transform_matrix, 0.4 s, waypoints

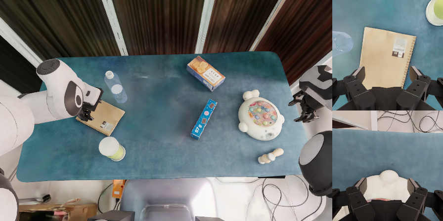R 575 -588 87, -1 12 -99, -99 -12 0, 72. L 516 341 125, 3 -4 -100, -98 21 -3, 80. Camera 199 -22 869, 41 4 -91, 7 -100 -2
right matrix: 0.115 -0.993 -0.013 0.575 -0.986 -0.115 0.123 -0.588 -0.124 -0.002 -0.992 0.087; gripper: 0.072
left matrix: -0.207 -0.978 0.025 0.516 -0.978 0.206 -0.035 0.341 0.029 -0.032 -0.999 0.125; gripper: 0.080

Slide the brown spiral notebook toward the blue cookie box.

right matrix: 0.115 -0.993 -0.014 0.575 -0.986 -0.116 0.124 -0.588 -0.125 0.000 -0.992 0.087
left matrix: -0.338 -0.941 -0.001 0.575 -0.941 0.338 -0.007 0.467 0.007 -0.001 -1.000 0.108
